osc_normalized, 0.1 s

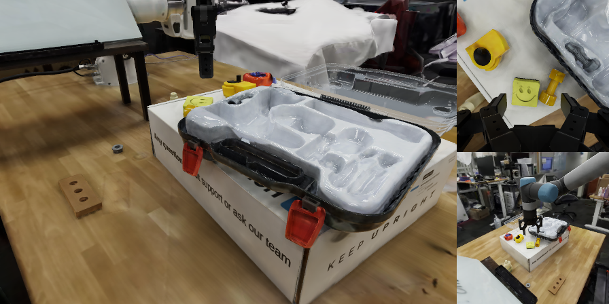R 574 -32 202, 0 0 -100, -73 -69 0, 70. Camera 208 -388 331, 66 56 -51, 64 -77 -1

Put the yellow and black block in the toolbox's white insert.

[0.002, 0.008, -0.011, 0.000, -0.003, 0.137, -0.64]
